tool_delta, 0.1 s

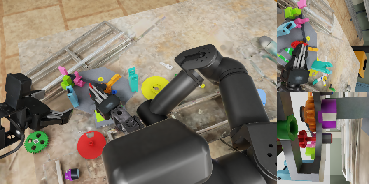R -169 660 405, -68 1 73, -73 0 -68, 7. L -237 550 300, 43 57 70, 85 1 -53, 106. Camera 877, 0 86 52, 100 0 0

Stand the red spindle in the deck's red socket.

R506500500500501500493 L500500500500500500501
